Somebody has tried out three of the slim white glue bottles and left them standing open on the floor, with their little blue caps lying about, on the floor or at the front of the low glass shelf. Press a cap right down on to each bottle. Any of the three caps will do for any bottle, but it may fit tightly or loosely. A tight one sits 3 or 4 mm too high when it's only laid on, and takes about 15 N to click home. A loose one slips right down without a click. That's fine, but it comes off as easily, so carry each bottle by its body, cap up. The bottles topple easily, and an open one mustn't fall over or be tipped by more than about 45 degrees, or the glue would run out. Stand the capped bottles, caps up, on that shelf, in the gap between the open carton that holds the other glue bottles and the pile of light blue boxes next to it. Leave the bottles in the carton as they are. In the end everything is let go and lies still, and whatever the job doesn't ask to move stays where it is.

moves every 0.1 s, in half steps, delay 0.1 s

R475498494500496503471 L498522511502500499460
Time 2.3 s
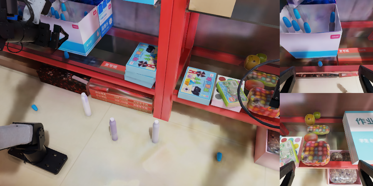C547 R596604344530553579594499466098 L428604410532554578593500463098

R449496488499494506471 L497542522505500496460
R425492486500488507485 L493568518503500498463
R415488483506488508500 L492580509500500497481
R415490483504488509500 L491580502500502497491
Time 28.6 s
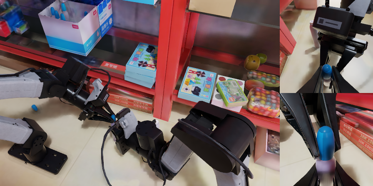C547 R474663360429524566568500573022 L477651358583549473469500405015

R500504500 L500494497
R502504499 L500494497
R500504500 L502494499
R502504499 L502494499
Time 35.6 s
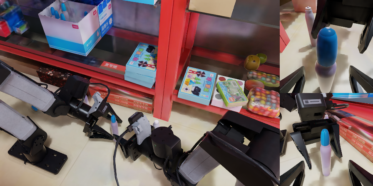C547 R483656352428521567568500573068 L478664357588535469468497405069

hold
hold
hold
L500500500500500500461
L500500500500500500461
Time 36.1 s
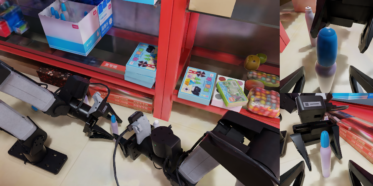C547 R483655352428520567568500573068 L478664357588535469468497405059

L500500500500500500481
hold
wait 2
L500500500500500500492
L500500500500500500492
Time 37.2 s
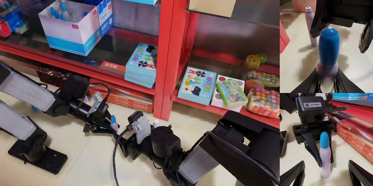C547 R483655352428520567568500573068 L479664357588535469468497405023

L500500500500500500477
L500500500500500500479
L500500500500500500479
L500500500500500500479
L502484503500498500490
L503470508
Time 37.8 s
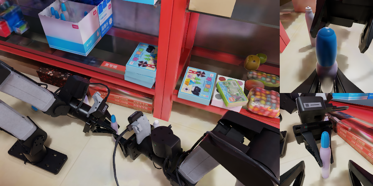C547 R483655352428520567568500573068 L478664357588535469468497405022

L500442520502488499490
L502418536505482496490
L506410545508478494490
R498480491498500497481 L499406556508468497490
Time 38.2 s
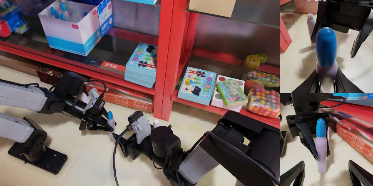C547 R483655352428520567568500573068 L476658357589535472472496404022

R498460484498500494481 L485406561503458500490
R503434468501500492490 L479400568504450499490
R509414458507500490500 L477402572506448498490
R528428451510500480500 L477410572503446500490
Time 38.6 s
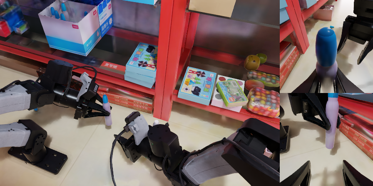C547 R483653348429529564567498574050 L473645364593535491491498400022

R542440453514500475500 L475414574500444500490
R555458464518498471500 L477416580500444500490
R560470473522496469500 L479416583500444500490
R548482484519496476500 L483432568500456500490
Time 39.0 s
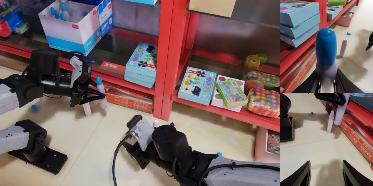C547 R490646339433538564564485576050 L469633373593534514515499401022

R546496491516494475500 L488434571500458500490
R554512495514494472500 L493434578498458501490
R556516495513492470500 L497428582500458500490
R559522499516488468500 L501432589500460500490
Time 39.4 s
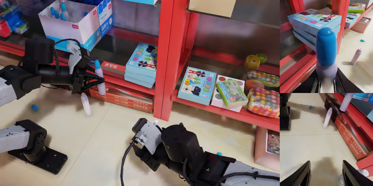C547 R497644337437542566559470575050 L468625382589535531533499406022

R559532499515484466500 L508434591500462500490
R549536496512484469500 L508442581502466499490
R548540494510480467500 L514444582502468499490
R552542496512480466500 L518446584504468499490
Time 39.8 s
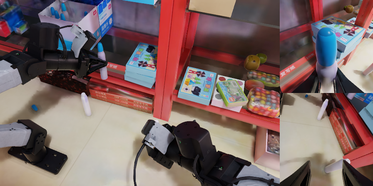C547 R506646339442546567550455574050 L469619394582537543547497412022

R546540495510480470500 L519442576506472498490
R544540495509480468500 L521452579504470499490
R545540496507478470500 L526456585504470499490
R548540497507480470500 L528452591506470498490
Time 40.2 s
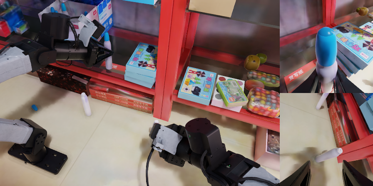C547 R513648341445550567540445573050 L473617404577539550555498417022

R549542496506478468500 L521458594506464498490
R551544495504478465500 L517460597506460498490
R545542494503480468500 L513462590506462498490
R550540497501480464500 L484476582505456496490
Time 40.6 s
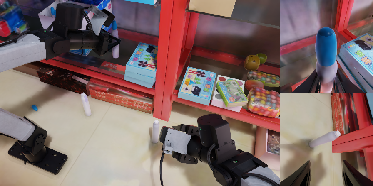C547 R524653344452557567524435572050 L478615419569540561567499426022

R560544500496482458500 L458486574506452495490
R565542504491482454500 L461502559505462494490
R560524507492482456500 L473528548502472496490
R558518507489484458500 L482558533496480501490
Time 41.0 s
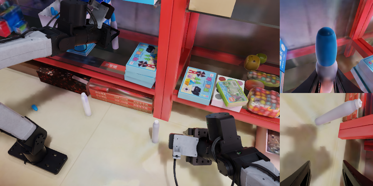C547 R534661344463569562508436577050 L476613427560535572577500436022

R557520503486488458500 L488570521495486504490
R558520501483492458500 L488562514494488505490
R560518497480494457500 L487556510492488506490
R562516496478496457500 L488538511494490505490
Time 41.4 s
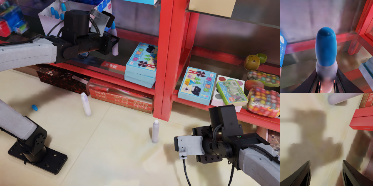C547 R543665344478584550487447584050 L475622429557537574579499439022

R561514495478496457500 L490522513497490502490
R562512493476496458500 L491522512497490502490
R563510491476496458500 L491522512495490504490
R560508490476494458500 L491522512495490504490
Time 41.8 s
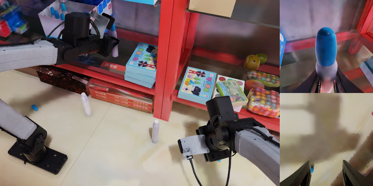C547 R551667343496593537474464590050 L475623429557536574579499439022

R559508489475494456500 L491522512495490504490
R556508488474494459500 L491522512495490504490
R552506489477494462500 L490522510495490504490
R543504490482494469500 L490522510495490504490
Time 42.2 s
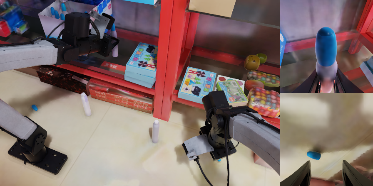C547 R559669342514596523466483592050 L475623429557536574579499439022

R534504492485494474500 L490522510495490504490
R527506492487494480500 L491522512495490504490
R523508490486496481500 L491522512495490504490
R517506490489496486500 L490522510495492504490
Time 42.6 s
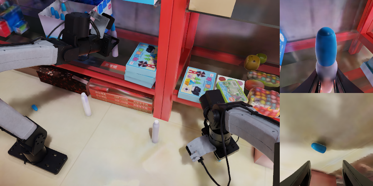C547 R564670342526595517462494592050 L475623429556536574580499440022

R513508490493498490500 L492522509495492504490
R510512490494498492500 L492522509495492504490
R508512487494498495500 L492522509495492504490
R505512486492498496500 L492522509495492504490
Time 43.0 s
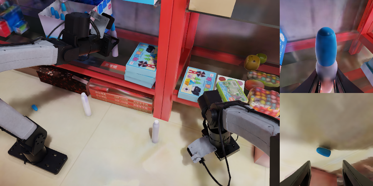C547 R565671342530594515461498592050 L474623429556536575580499440022

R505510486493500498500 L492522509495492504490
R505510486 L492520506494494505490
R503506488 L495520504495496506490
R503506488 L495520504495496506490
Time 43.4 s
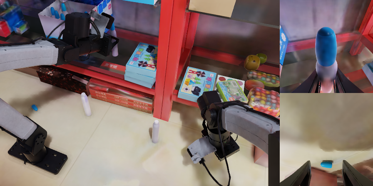C547 R565671342531594514460499592050 L474623430555535575581498441022

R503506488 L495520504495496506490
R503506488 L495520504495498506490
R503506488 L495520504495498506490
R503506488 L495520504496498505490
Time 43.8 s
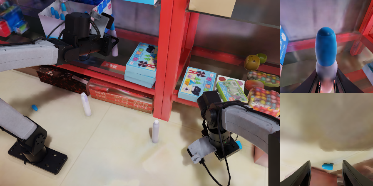C547 R565671342531594514460500592049 L474623430555535576581498442022

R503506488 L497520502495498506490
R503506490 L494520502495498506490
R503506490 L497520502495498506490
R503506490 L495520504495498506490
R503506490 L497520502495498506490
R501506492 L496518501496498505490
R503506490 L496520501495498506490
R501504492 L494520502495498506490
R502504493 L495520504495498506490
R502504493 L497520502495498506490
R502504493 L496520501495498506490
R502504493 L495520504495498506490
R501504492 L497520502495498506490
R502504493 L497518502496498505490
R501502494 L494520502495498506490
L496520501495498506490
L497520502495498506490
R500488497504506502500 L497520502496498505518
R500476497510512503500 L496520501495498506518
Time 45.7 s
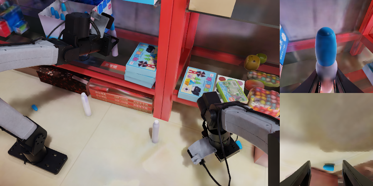C547 R565672341532594513460501592049 L474623430555535576581498442023

R498464501520524507500 L489500488497498502515
R498456507534534512500 L486456475506502495500
R499458508538540514500 L474434455511504492500
R498466504538544517500 L463428440513504490500
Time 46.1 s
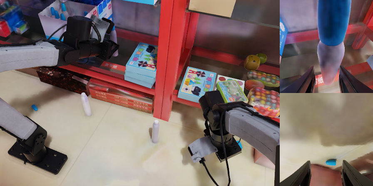C547 R566668340531594518469493595049 L472628428552542575582499443039

R500474500535546516500 L461438434512506489530
R498476501536548518500 L465448436510508490531
R499478506537548520500 L477470435514522485514
R500480507540548520500 L487484432519534478500
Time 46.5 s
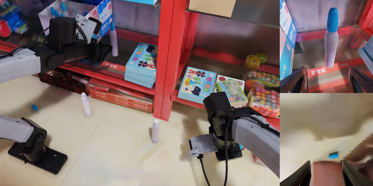C547 R566664339529592526489476596049 L464622419553537576583498444068

R500482507538548521500 L503502428520546477500
R502484506538548521500 L519508421523554480500
R500486507538548521500 L530510413525560484500
R502488506538548521500 L535512404525562486500
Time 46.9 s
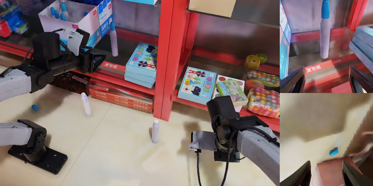C547 R566663339528589536511460591049 L460626411567523571574494433069

R500488507536546521500 L538510397523562490500
R502490509534542519500 L538508394521558492500
R502490509530536517500 L533498408520550493500
R502492506529534516500 L535498409516546495500
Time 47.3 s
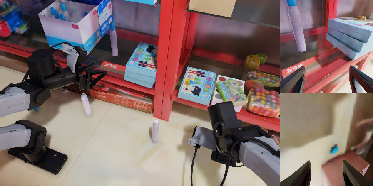C547 R566663340529585544532448579049 L464632398583515554555496417069

R502492509530534517500 L537500405515548496500
R502494509528532517500 L534500412515544496500
R503496508529532516500 L536500411513544498500
R503496508529534516500 L541502407512546499500
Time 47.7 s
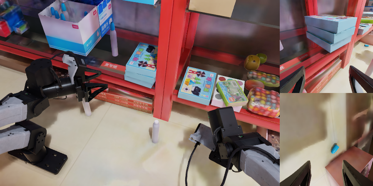C547 R567664340531581549546442567049 L467635387591512539540498408069

R505496506528532514500 L537500412512542499500
R506496508532534516500 L542506416508544501500
R506500508533536518500 L548508417507546502500
R506498505529532516500 L541504432507540502500
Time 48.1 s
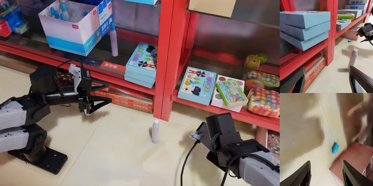C547 R567665340534577554557438553049 L474638375597513520521499402069

R509500506529534516500 L550510443505538504500
R508500507533536518500 L560510450507540502500
R506498505529532516500 L553510458504534502500
R510500503531534514500 L555506467507532500500
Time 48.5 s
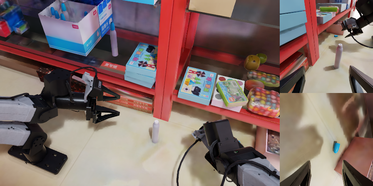C547 R568668340537573558567436537049 L482646367598520503504496400069

R511500504535538516500 L566496471511532494500
R510498503530532513500 L558488477511528494500
R513500500528534514500 L559500479509524496500
R513502500532534516500 L564500479512524489500
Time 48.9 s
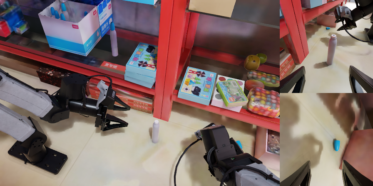C547 R569669340542567561575436519049 L489654363596525491493493401069

R512502499528532514500 L561504485510522490500
R514504495529534516500 L552512486508516494500
R513502498536538518500 L552506486508514491500
R516502495540544520500 L547500490510512490500
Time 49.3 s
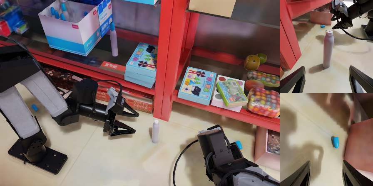C547 R570671340547563562579439501049 L495660360595525484485493401069

R518502494540546520500 L538496494508508491500
R518498494541548522500 L529480498510506490500
R518494494542548523500 L526472501509506488500
R516490498545548524500 L524468502509506488500
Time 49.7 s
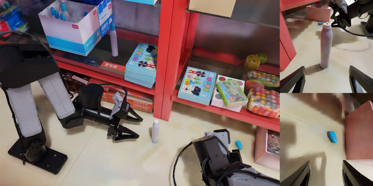C547 R572673338555557561581447477049 L498664359595527482483493402069

R514488502546548525500 L524468502509506488500
R512486506546548525500 L524468502509506488500
R508480511548548527500 L523470500509506488500
R504474522549548528500 L523470500509506488500
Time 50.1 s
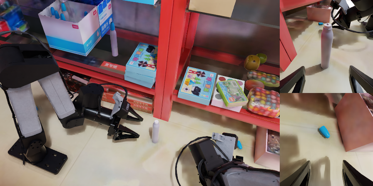C547 R575675336563554556578458453049 L498664359595526482483493402069

R500468530550548530500 L523470500509506488500
R498468534550548530500 L523468500509506488500
R498470534550548530500 L523468500509508488500
R498472537549548528500 L523468500509508488500
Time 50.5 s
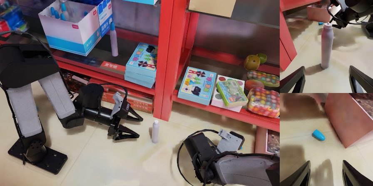C547 R575674338568553550569475432049 L498664359595526482484493402069

R500474537548550527500 L523468500509508488500
R503476540548552527500 L522470499509508488500
R506476541549552526500 L520470497509508488500
R508480541548552524500 L516476495507506490500
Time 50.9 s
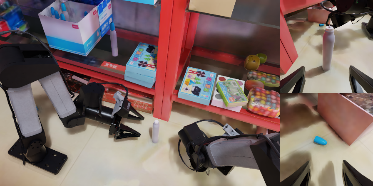C547 R574673342573554543554493416049 L499663360595525483483494402069

R510486540546550521500 L514478495507506492500
R508488534538540517500 L512480493505506494500
R509490528532530513500 L512480496505506494500
R512492526526524511500 L512478496506506491500
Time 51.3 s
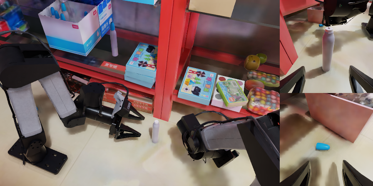C547 R576672346576555534536509407049 L499663360595525482483495402069

R514496525522522509500 L512478496506506491500
R511496524518518507500 L512478496506506491500
R510498523518514507500 L512480496505506494500
R510498523515512506500 L512482496505506494500
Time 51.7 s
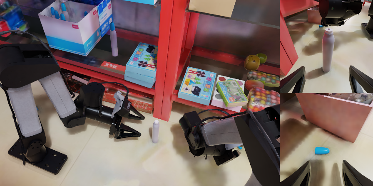C547 R578673347578555530527514405049 L499663360595525482483495402069

R507496520514508505500 L512480496505506494500
R502494519511506504500 L512478496506506491500
R500492517511504504500 L512478496506506491500
R500492517510504503500 L512478496504506492500
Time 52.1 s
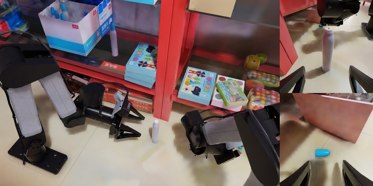C547 R579674348578555530525516404049 L499663360595525482483495402069

R499492516510504503500 L512482496505506494500
R499492516510504503500 L512480496505506494500
R499492516510504503500 L512482496505506494500
R499492516510504503500 L512480496505506494500
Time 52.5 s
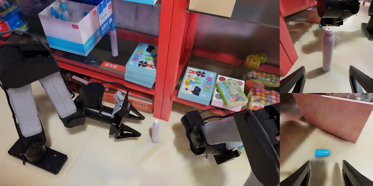C547 R579674348578555530525516404049 L499663360595525482483495402069

R500492517510504503500 L512478496504506492500
R501494514510504503500 L512478496506506491500
R500494510507504502500 L512478496506506491500
R500496507 L512478496504506492500
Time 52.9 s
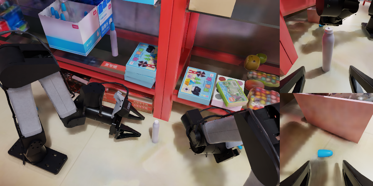C547 R579673349578555530524519405049 L499663360595525482483495402069

R500496507 L512480496505506494500
R502496506 L512480496505506494500
R502496506 L512480496504506492500
R501496504 L512478496506506491500
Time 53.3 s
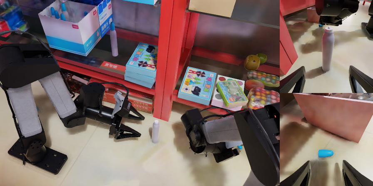C547 R579673349578555530523520405049 L499663360595525482483495402069

R501496504 L512478496506506491500
R501496504 L512480496505506494500
R501496504 L512480496505506494500
R501496504 L512480496505506494500
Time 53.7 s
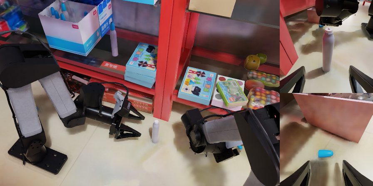C547 R579673349578555530523520405049 L499663360595525482483495402069

R501496504 L512478496506506491500
R501496504 L513476498506506491500
R501498504 L512478496506506491500
L512478496504506492500
